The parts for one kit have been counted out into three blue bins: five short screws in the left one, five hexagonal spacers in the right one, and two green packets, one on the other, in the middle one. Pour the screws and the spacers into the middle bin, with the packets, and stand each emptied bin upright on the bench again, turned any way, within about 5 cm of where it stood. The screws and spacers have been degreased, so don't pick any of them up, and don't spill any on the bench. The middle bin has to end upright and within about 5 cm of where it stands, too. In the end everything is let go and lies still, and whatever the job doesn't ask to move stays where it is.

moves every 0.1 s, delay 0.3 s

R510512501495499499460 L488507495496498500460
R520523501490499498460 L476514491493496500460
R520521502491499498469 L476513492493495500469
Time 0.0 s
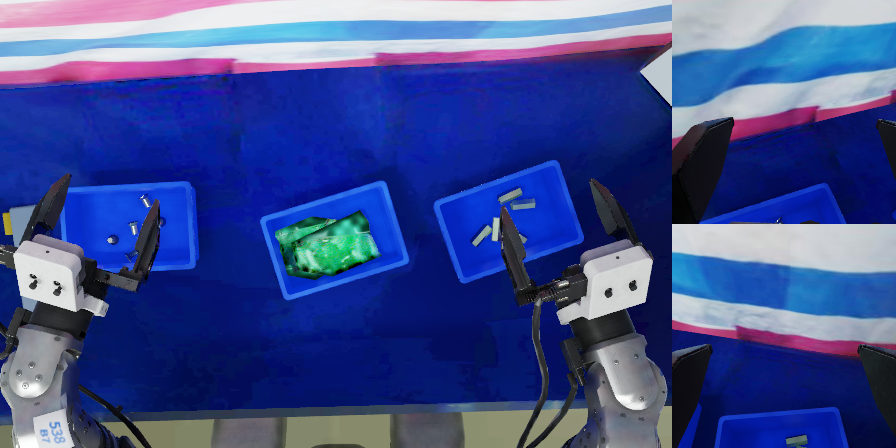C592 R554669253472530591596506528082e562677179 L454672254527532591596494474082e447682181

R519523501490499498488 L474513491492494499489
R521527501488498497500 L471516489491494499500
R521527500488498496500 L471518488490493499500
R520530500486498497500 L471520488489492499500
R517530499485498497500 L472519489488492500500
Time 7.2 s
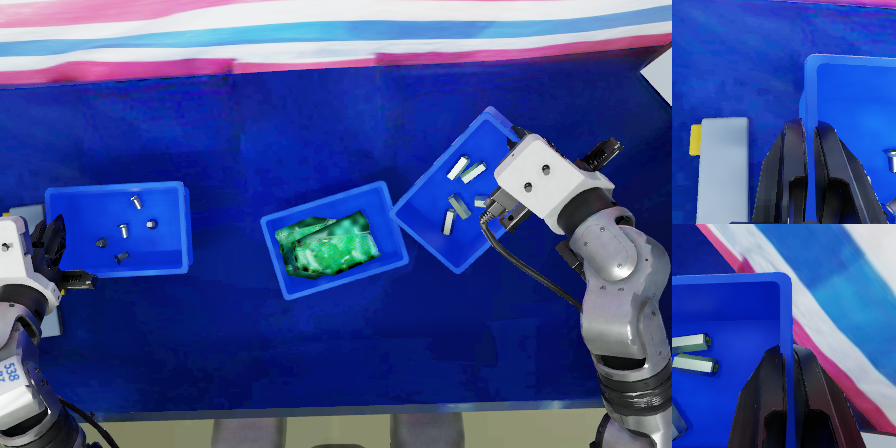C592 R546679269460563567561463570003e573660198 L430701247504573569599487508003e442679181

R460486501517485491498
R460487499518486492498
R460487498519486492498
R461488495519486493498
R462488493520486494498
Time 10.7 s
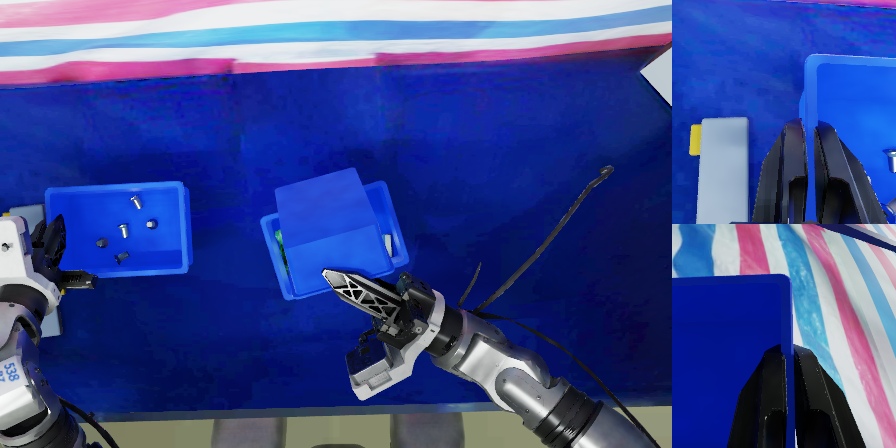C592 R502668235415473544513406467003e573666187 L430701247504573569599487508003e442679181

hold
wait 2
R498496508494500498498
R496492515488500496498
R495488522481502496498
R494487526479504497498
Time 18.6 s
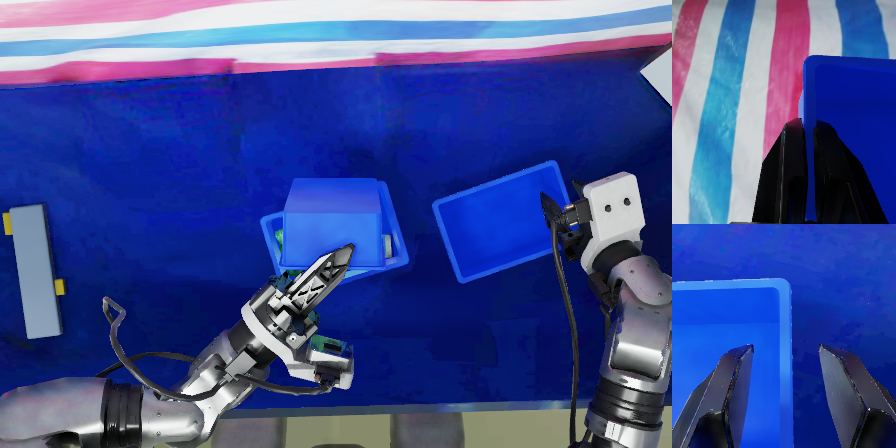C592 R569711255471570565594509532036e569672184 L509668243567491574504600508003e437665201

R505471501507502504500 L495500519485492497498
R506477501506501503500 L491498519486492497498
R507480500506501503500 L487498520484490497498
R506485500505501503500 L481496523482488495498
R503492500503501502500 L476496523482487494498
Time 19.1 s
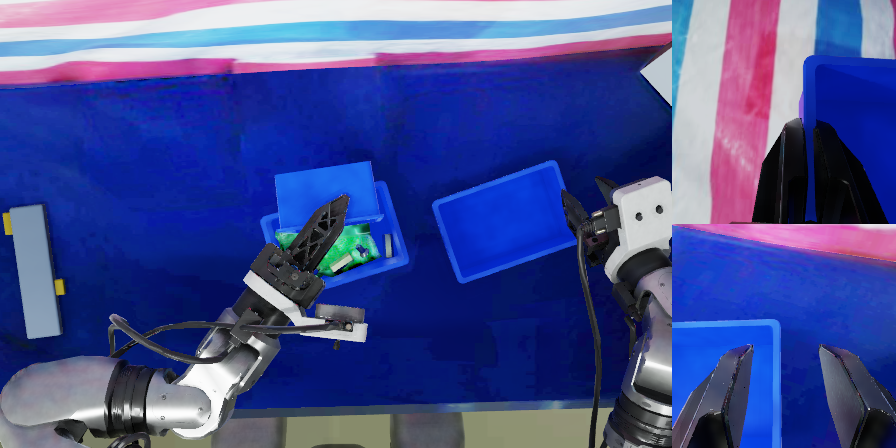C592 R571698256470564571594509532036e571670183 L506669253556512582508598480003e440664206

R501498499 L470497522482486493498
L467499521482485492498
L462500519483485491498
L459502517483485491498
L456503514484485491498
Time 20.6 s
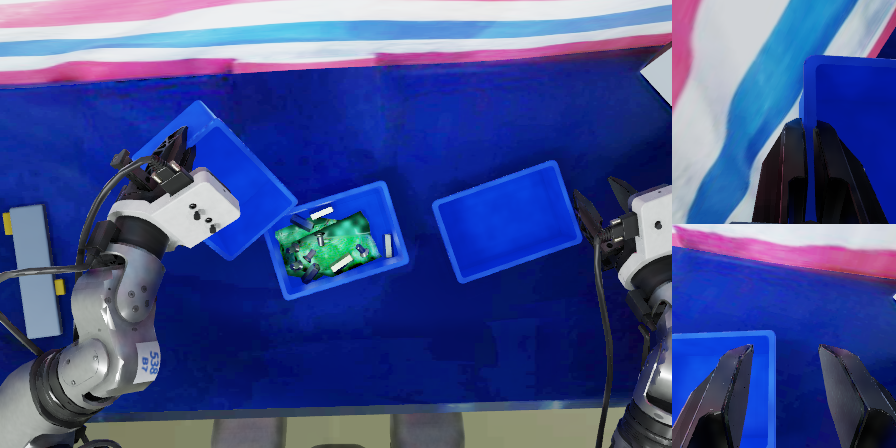C592 R572694256469560574594510531036e572669182 L468675267520557580558558443003e436664201

L469502499495488492498
L471504497495488490498
L469507494493487488498
L474506495495489490498
L476508494496489490498
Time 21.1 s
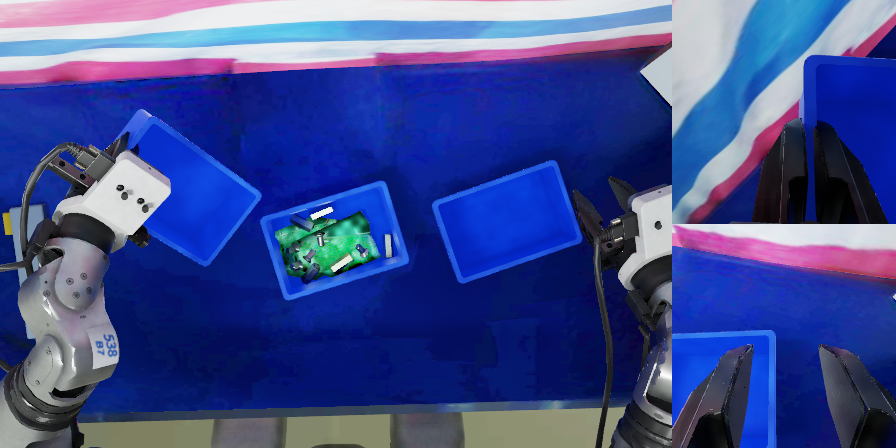C592 R572694256469560574594510531036e572669182 L456678266514563576572546448003e435665197

L474513491495488488498
L478511493496490490498
L479512492497489489498
L479517490497488488498
L483514491498490489498
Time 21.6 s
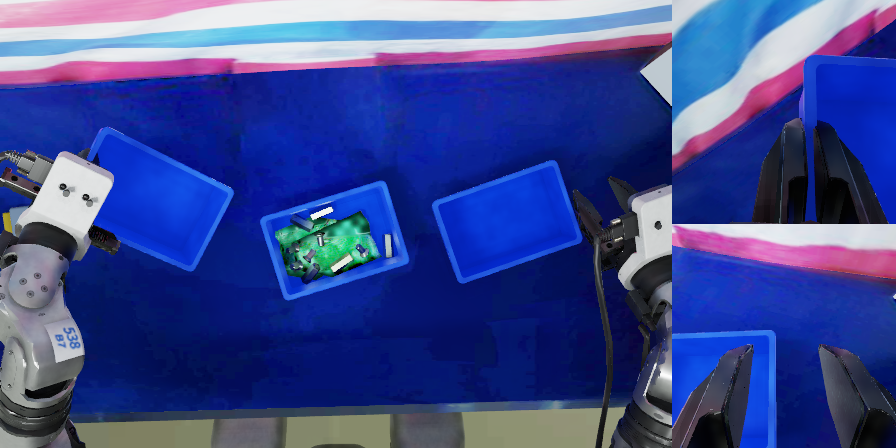C592 R572694256469560574594510531036e572669182 L444684262509569572586530460003e435668193

L483514491499489489498
L484519489499487488498
L486516491499489490498
L488517490500489490498
L489518488501488489498
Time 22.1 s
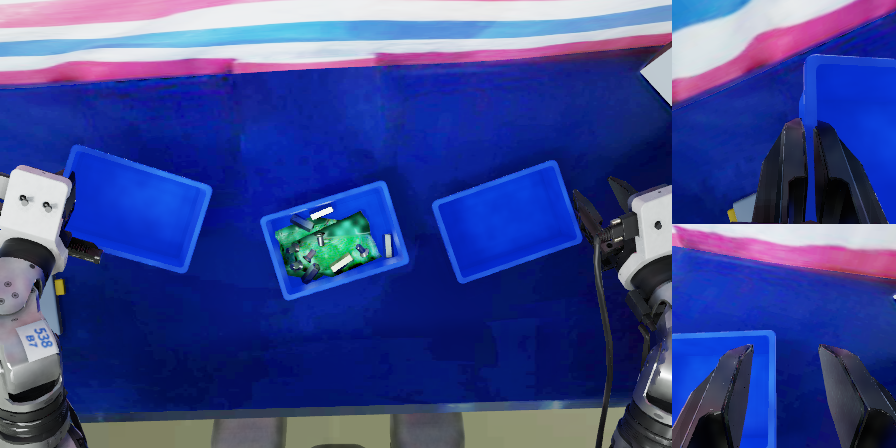C592 R572694256469560574594510531036e572669182 L436695256507573568597512477003e437673187

L493517489500490490498
L494511492502491491498
L497510493502492492498
L499512492501492492498
L499508494502494494498
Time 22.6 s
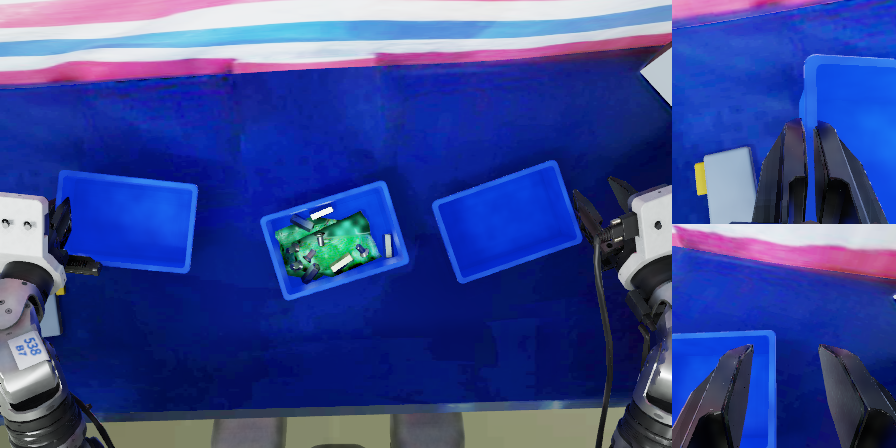C592 R572694256469560574594510531036e572669182 L431703251504574568600499495003e441678182

L500505496502496495498
L500503499502498496498
L501503501502499497498
L502504500502499497498
L503505500502499497498
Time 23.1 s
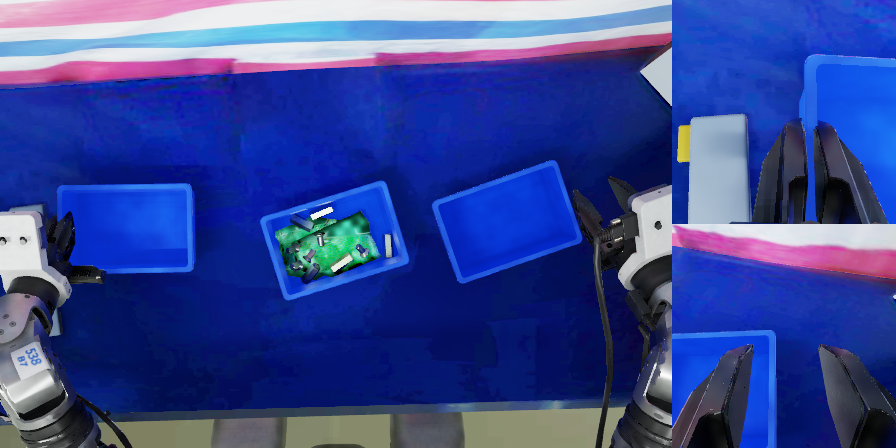C592 R572694256469560574594510531036e572669182 L430709248503574568599491506003e445681180

L503504500502499497498
L503503501502500497498
L502501500
L502501500
L503501500
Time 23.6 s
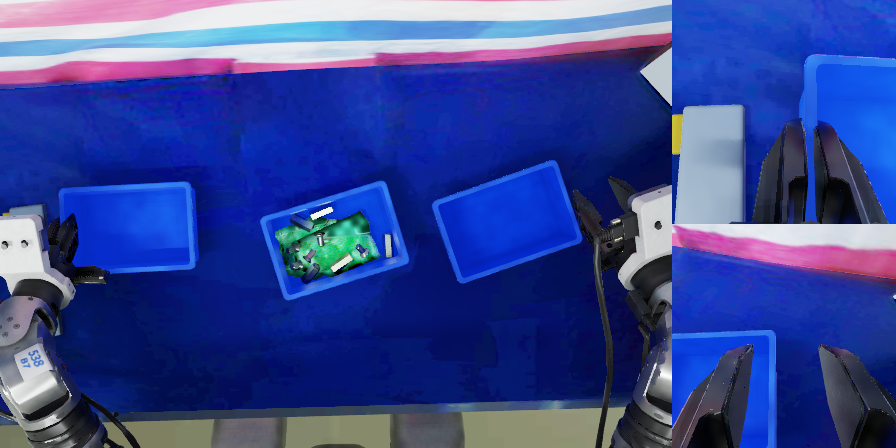C592 R572694256469560574594510531036e572669182 L430711247502573569599489508003e447682179

L503501500
L503501500
L503501499
L502500499
L502500499
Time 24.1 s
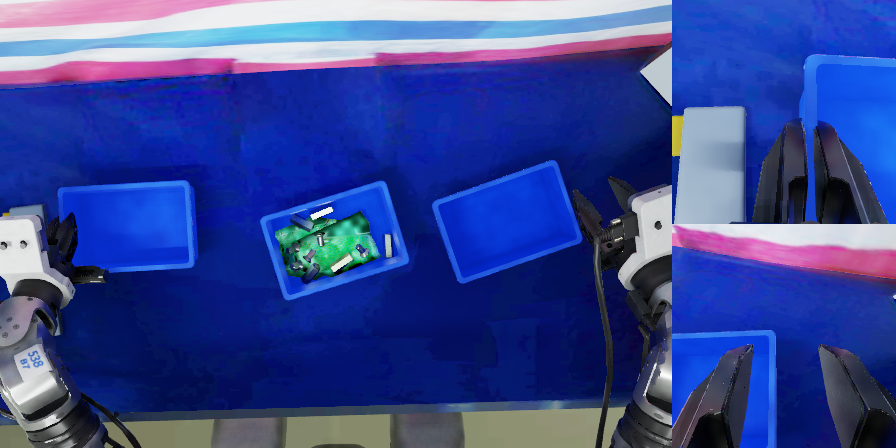C592 R572694256469560574594510531036e572669182 L430711247503572569599488509003e447682179

hold
hold
L501500500500500500535
L501500500500500500535
L500498502501500501525
L499497503501501502505
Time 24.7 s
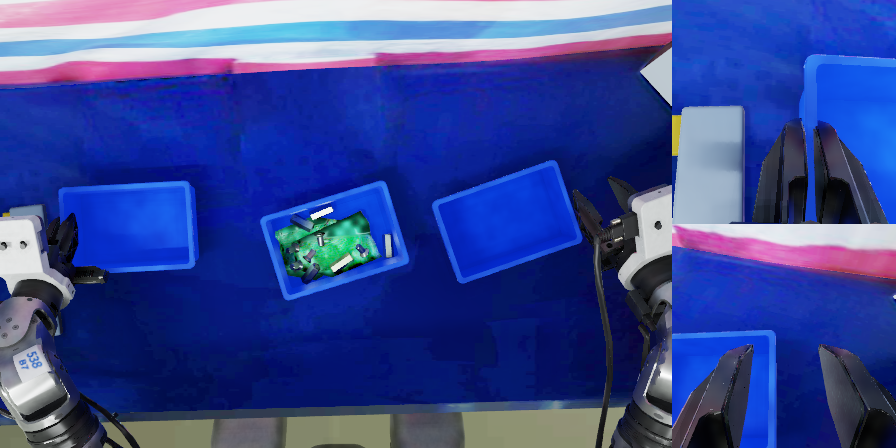C592 R572694256469560574594510531036e572669182 L430712247504573568599486509012e447682179

L499497503
L499497503
L498498502
L498485502
L497473501502501500500
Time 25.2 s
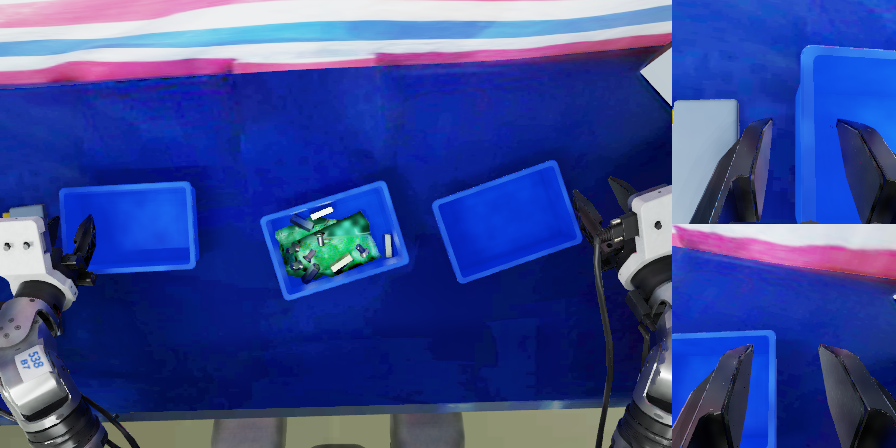C592 R572694256469560574594510531036e572669182 L431712247504573568599487508036e446681179

L495462499506504500500
L495459498509508498500
L494464497510509498500
L493471496509508498500
L496483497507505498500
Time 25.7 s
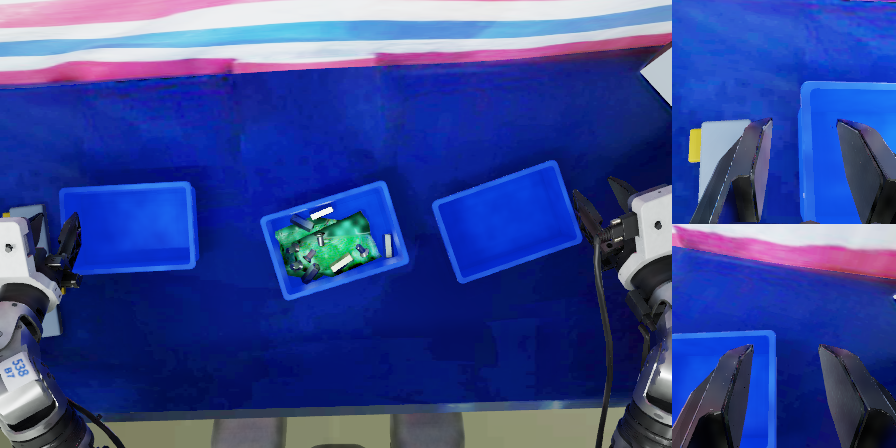C592 R572694256469560574594510531036e572669182 L429702247505570572599489504036e443680179

L497491499504502499500
L498498499
L498501499
L498501498
L498501498
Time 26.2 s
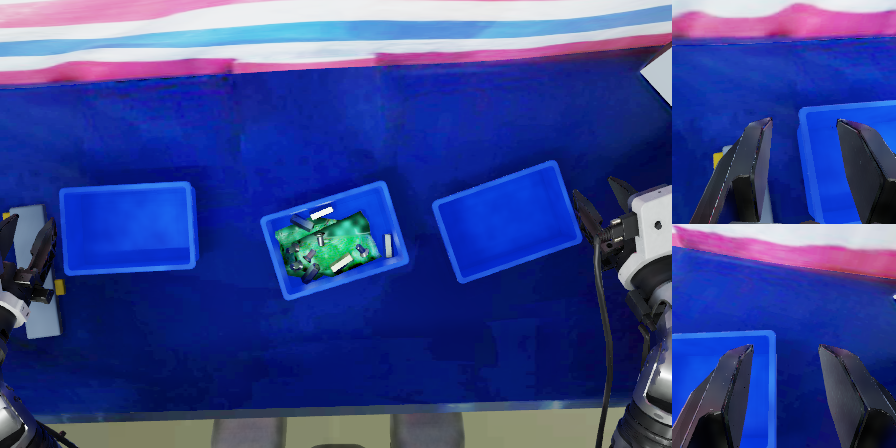C592 R572694256469560574594510531036e572669182 L427693247513562578599488494036e439677177

hold
hold
hold
hold
hold
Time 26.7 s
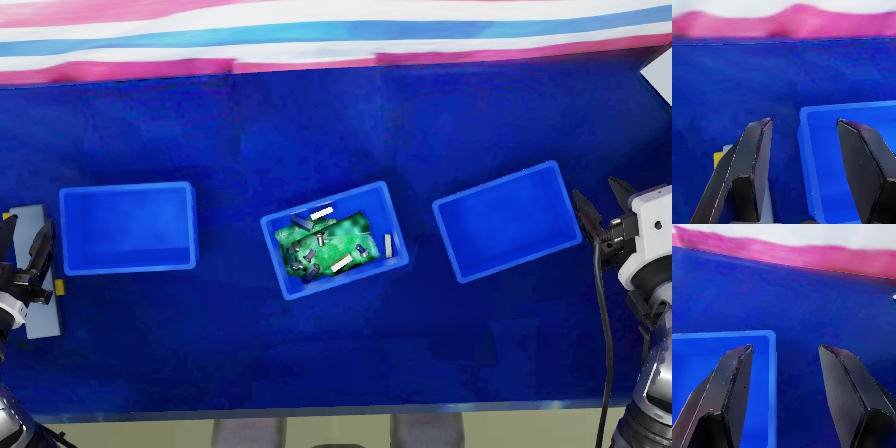C592 R572694256469560574594510531036e572669182 L427693246513562578599487494036e439677176

hold
hold
hold
hold
hold
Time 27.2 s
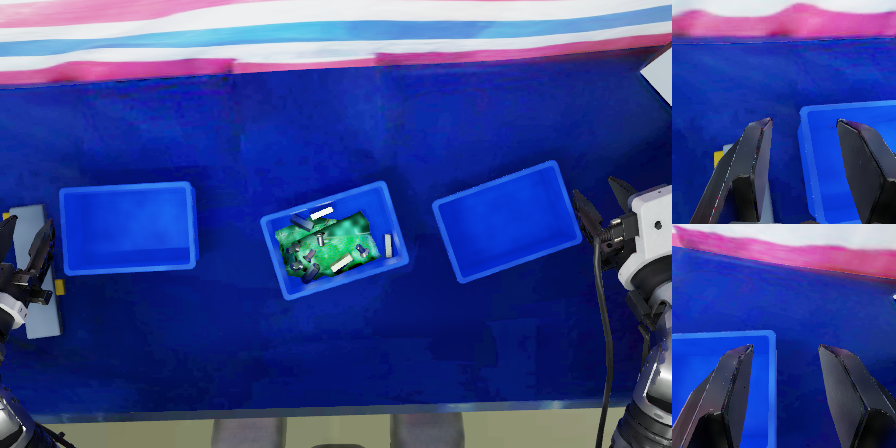C592 R572694256469560574594510531036e572669182 L427693246513562578599487494036e439677176

hold
hold
hold
hold
hold
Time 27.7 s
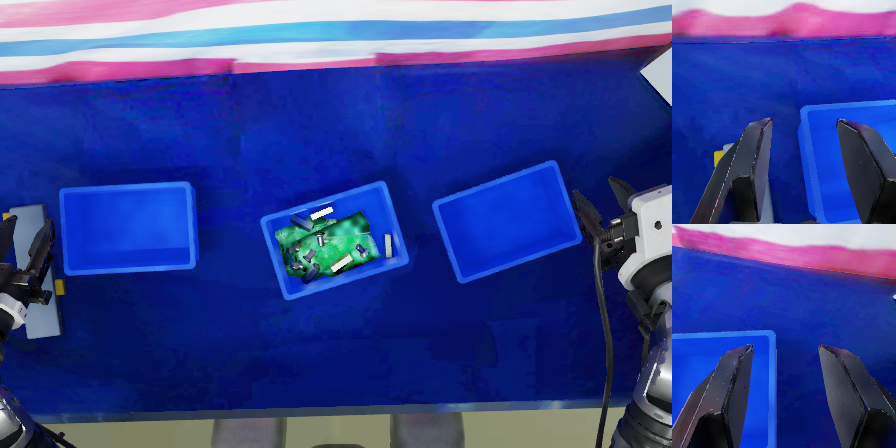C592 R572694256469560574594510531036e572669182 L427693246513562578599487494036e439677176

done
